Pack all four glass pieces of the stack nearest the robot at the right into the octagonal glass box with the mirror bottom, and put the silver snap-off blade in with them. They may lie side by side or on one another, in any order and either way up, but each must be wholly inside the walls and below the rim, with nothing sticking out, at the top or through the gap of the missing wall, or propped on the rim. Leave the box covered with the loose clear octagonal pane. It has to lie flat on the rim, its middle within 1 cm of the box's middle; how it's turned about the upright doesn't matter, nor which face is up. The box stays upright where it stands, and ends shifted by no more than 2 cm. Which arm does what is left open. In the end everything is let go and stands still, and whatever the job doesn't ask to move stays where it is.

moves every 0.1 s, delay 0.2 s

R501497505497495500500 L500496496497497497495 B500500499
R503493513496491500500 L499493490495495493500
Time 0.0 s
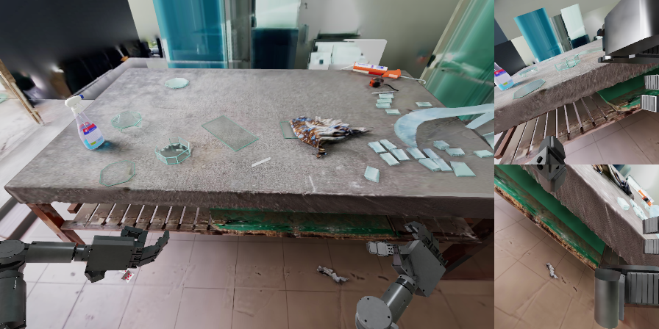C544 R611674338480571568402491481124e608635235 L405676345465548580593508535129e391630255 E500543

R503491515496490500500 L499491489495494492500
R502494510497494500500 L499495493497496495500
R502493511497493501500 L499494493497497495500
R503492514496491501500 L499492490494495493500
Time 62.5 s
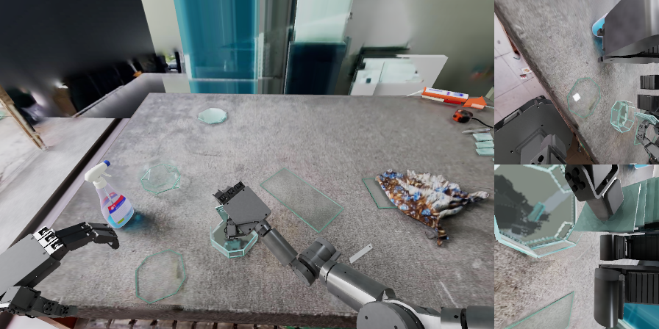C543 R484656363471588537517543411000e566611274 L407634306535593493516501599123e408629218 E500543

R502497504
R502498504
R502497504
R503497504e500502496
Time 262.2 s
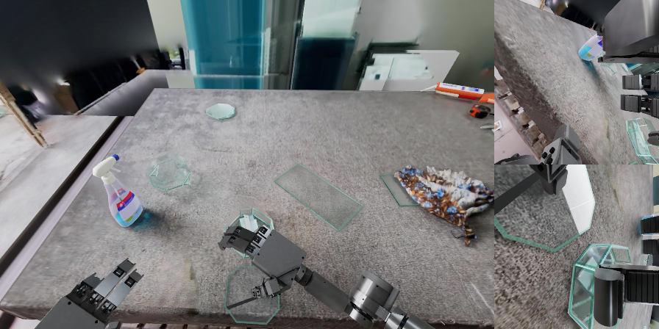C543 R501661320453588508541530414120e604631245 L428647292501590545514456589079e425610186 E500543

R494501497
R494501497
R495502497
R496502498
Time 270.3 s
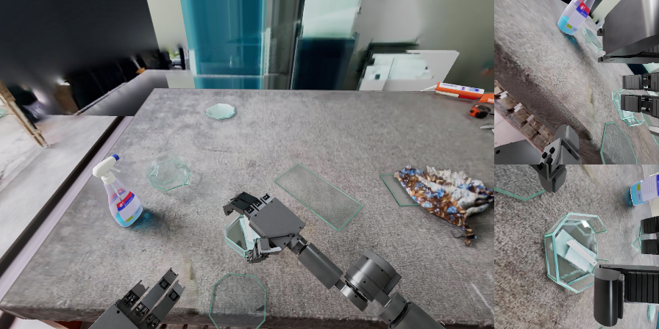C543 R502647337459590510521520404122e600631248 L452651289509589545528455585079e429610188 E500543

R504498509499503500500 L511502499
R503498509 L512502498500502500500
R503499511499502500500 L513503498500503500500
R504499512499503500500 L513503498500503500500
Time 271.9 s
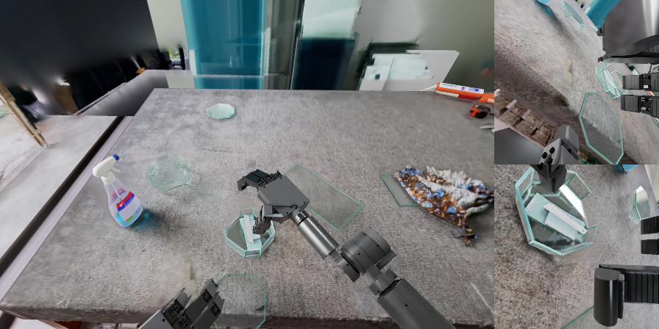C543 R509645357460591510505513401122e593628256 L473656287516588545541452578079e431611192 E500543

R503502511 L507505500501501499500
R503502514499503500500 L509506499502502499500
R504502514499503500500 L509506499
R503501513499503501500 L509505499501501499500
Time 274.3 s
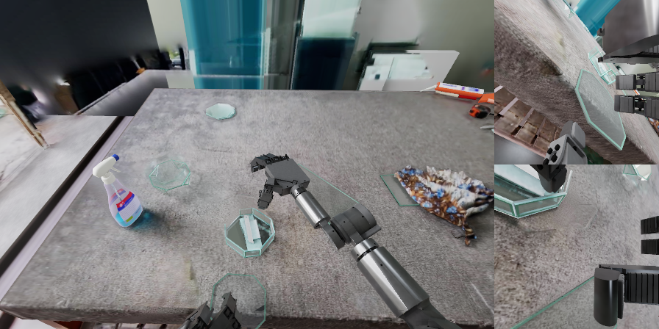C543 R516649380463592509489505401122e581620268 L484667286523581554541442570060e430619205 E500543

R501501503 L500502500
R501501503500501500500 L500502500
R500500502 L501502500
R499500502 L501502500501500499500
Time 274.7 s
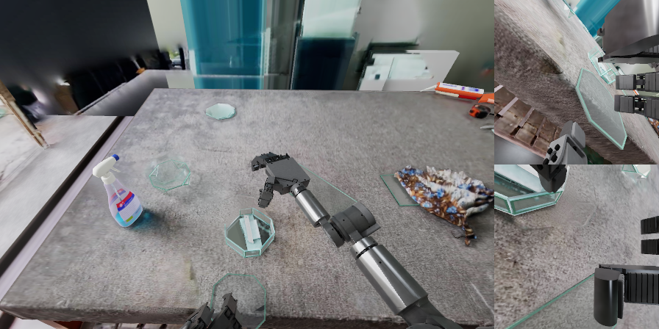C543 R516650382463593509488505401122e580619269 L484667286523581554541441570060e429620206 E500543

R500500502 L500502500
R500500502500501500500 L500502500
R501500502 L501502500
R500500502
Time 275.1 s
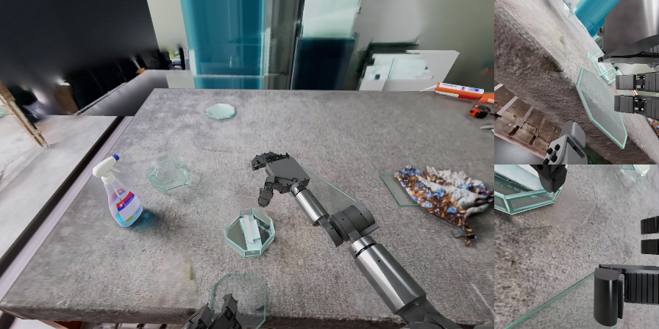C543 R516650383463593510487505401122e579619269 L485668286524580555541440569060e429620207 E500543

R500501503 L501501500
R500501503499501500500 L500502500
R500500502 L500502500501500500500
R500500501
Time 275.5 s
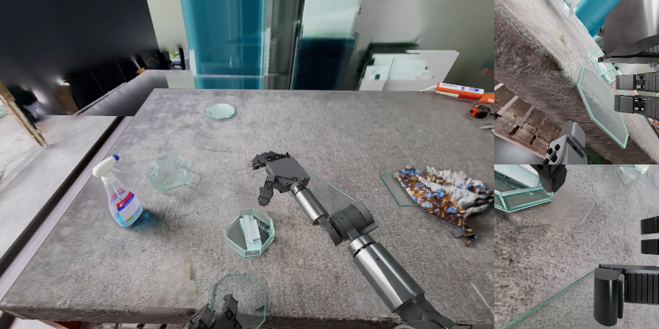C543 R516650384463593510486505401122e578618269 L485669286524580555541440569060e429621207 E500543

hold
hold
hold
hold
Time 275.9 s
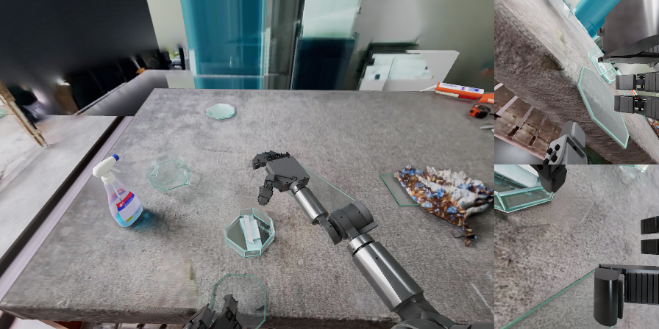C543 R516650384464593509486504401122e577618270 L485669286524580556540440569060e429621209 E500543

L504501505
L507502511
L507502512
L506502512500500500492
L507502512500500500492
L507502512
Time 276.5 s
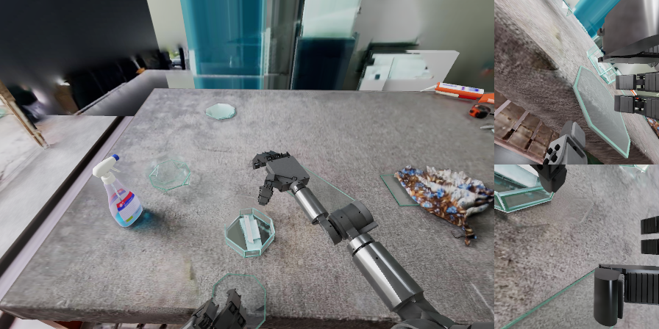C543 R516650384464593509486504401123e577618270 L487669290524579556540439569057e430622212 E500543

L507502512500500500495
L507502512500500500494
L504503507500500500486
L501504502500500500489
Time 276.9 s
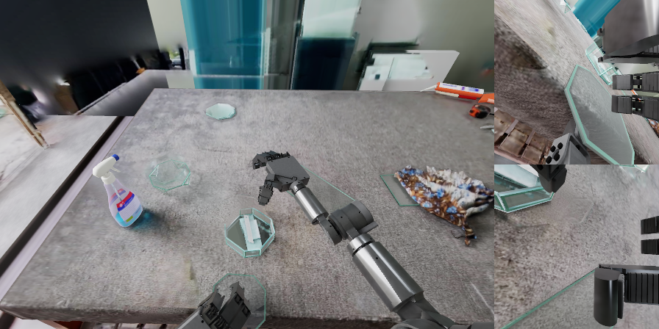C543 R517650384464593509486504401123e577618270 L490670295524579556540440569043e431623216 E500543

L500504499500500500492
L500504499500500500488
L500503500500500500494
L499503500
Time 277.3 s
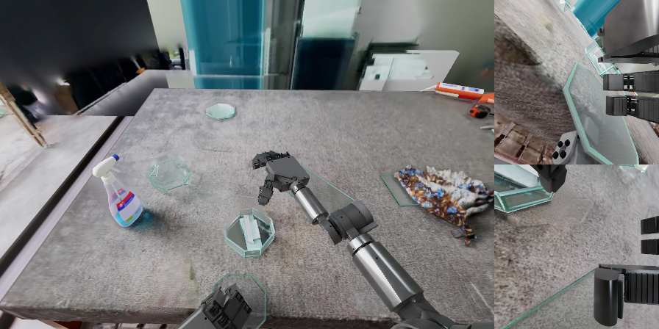C543 R517650384464593509486504401123e577618270 L491671296524579556540439568021e431623218 E500543

L499503501500500500492
L500502501500500500495
hold
hold
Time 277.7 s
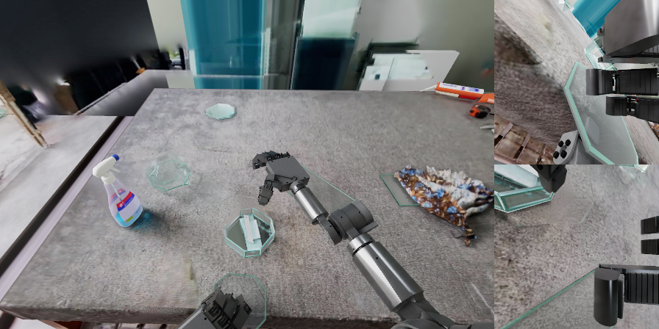C543 R517650384464593509486504401123e577618270 L491671296525578557540438568000e431624219 E500543

L500494501
L500486502
L502481503
L504479505
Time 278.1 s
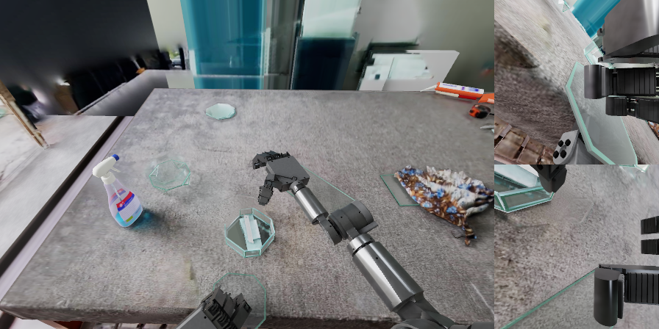C543 R517650384464593509486504401123e577618270 L491668296525579557540439568000e432623217 E500543

L504478506
L504477506
L505480508
L506484510
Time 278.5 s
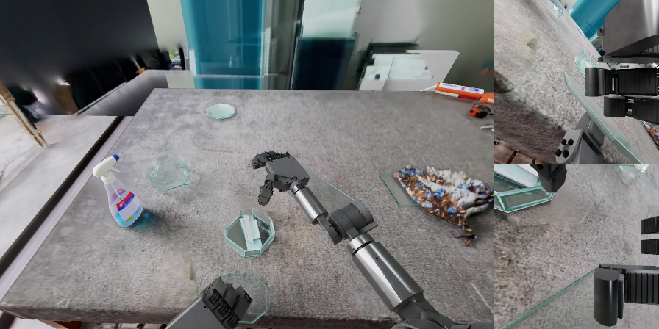C543 R517650384464593509486504401123e577618270 L492659299524579556540439568000e435620212 E500543

L507485510
L507484510
L505480510
L503476510
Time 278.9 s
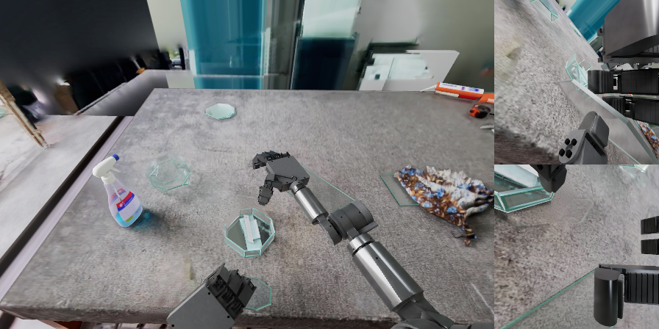C543 R517650384464593509486504401123e577618270 L494653303524579556540439569000e438618210 E500543

L500475513
L498476516
L495474522
L492474527
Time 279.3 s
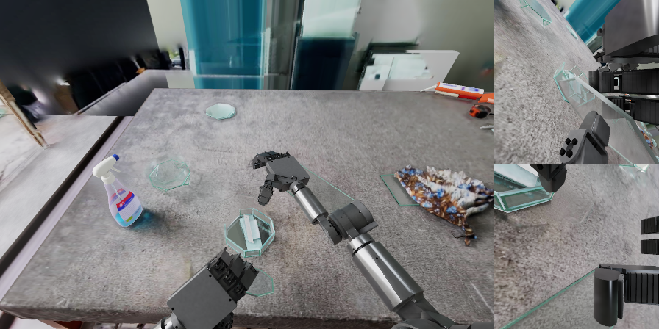C543 R517650384464593509486504401123e577618270 L495641309524579556540440569000e441616210 E500543

L493476530501498500500e509501516
L495479532e510501519
L498487525
L500494516500499500500
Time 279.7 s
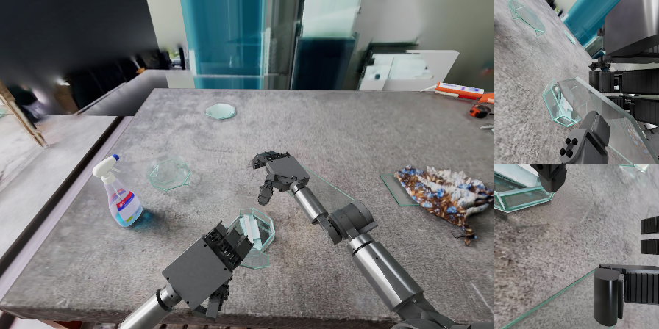C543 R517650384464593509486504401123e577618270 L492632319524579556539439569000e443616214 E500543

L501497513
L501497514
L501497514500499500500
L500497510
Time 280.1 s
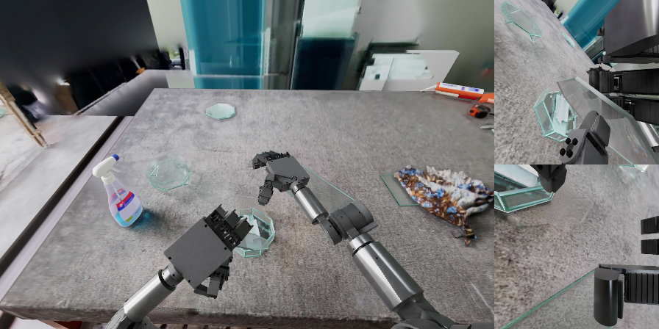C543 R517650384464593509486504401123e577618270 L492629326523579557539439569000e444617220 E500543

L501499510
L502500513
L502499514500499500500
L502499513e496504508
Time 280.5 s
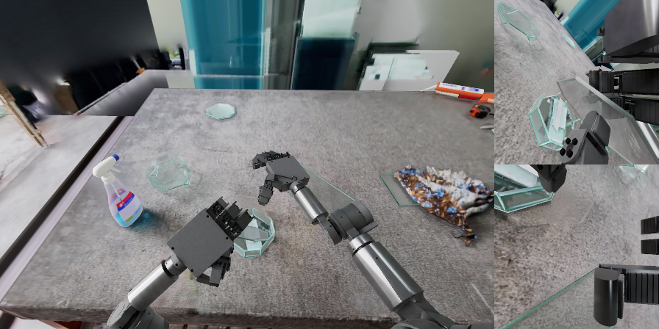C543 R517650384464593509486504401123e577618270 L493628331523579557538439570000e445617224 E500543

L502499511e495504508
L501499510
L501500509500499500500
L501500508
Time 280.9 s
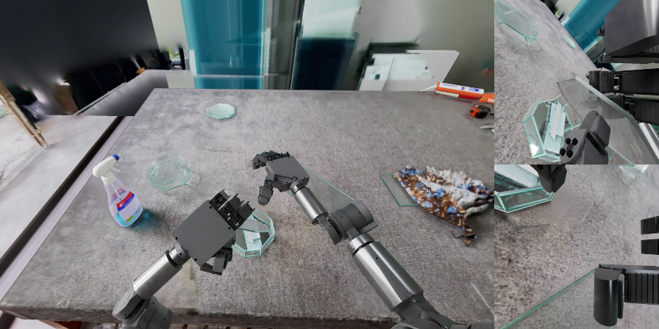C543 R517650384464593509486504401123e577618270 L493628337522579557538440570000e444618228 E500543

L502500507
L501500507
L501500507
L501500506
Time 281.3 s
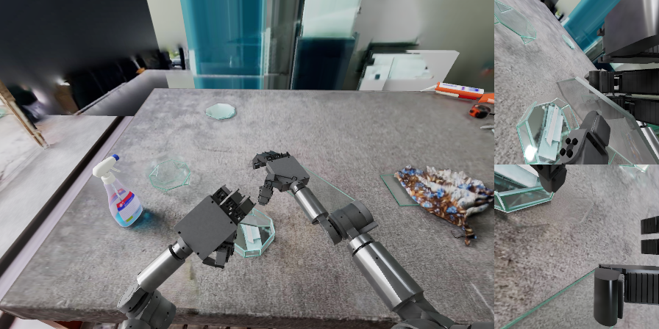C543 R517650384464593509486504401123e577618270 L494627340522579557537439570000e444618231 E500543

L501500505
L501500505
L500500505501499500500e496503502
L500500504e495503501
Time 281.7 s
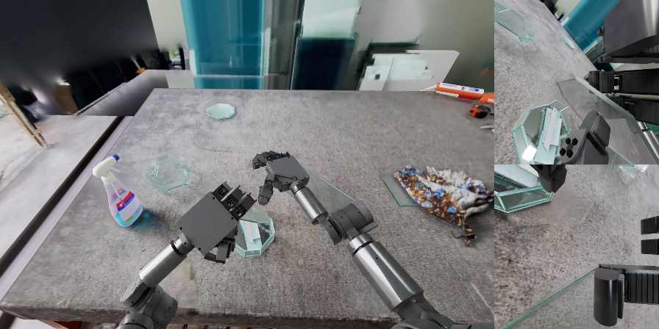C543 R517650384464593509486504401123e577618270 L494627342522579557537439570000e444618233 E500543

L501500503
L501500503
L500500503
L500500502
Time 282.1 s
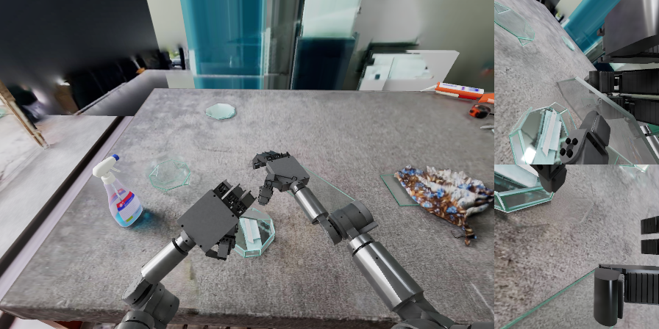C543 R517650384464593509486504401123e577618270 L494627344521579558536439570000e443619234 E500543

L500501502
L500501503
L500500503
L501500502
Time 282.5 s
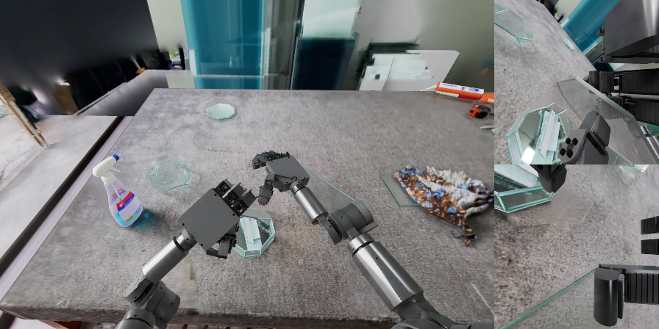C543 R517650384464593509486504401123e577618270 L495627345521579558537439570000e443619235 E500543

L501501502
L500500503
L500500503
L500500502
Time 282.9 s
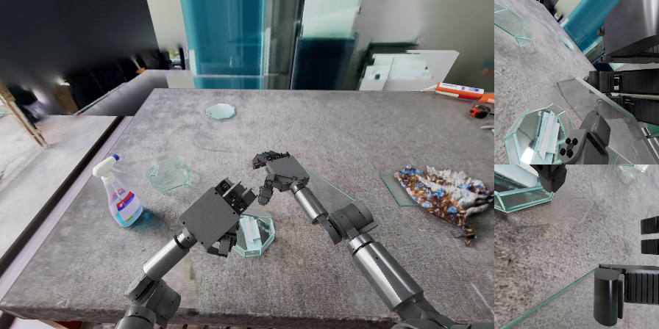C543 R517650384464593509486504401123e577618270 L495627345521579558537439570000e443619236 E500543

L500501502
hold
hold
hold
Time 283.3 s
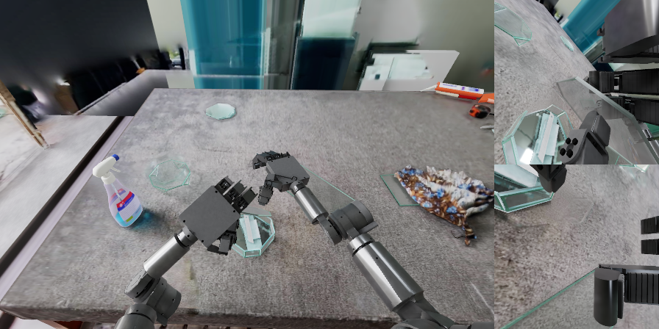C543 R517650384464593509486504401123e577618270 L495627346521579558537439570000e443619237 E500543

hold
R505503503 L502502501501501502500
R509505506 L504503503502502503500
R508504506 L503502503502502503500
R507505505 L503502503502503503500
R509508506 L505503503503504504500
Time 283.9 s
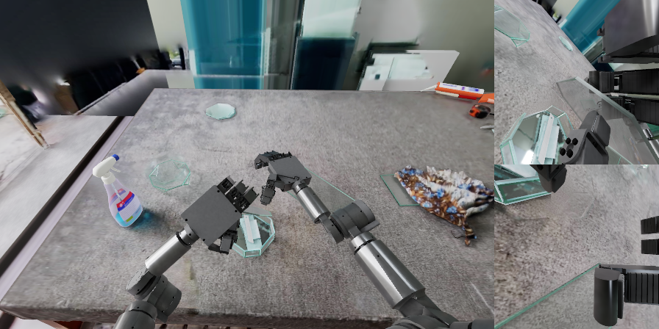C543 R519651386464593510486505401123e579617271 L495628348520579559539439569000e442619239 E500543

R507505504 L503502503502502502500
R503506502 L503502503502502502500
R502510502 L505503503503504504500
R502512501 L505503504503505505500
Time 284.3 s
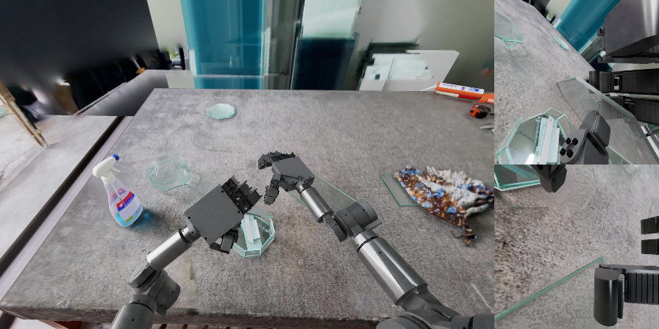C543 R522653388463593510486505401123e580616273 L497629349519578560545439565000e440620243 E500543

R501512501 L505503505503504504500
R500511501 L505503505504504504500
R500508501 L505503504504504504500
R500504500 L505504504503504504500
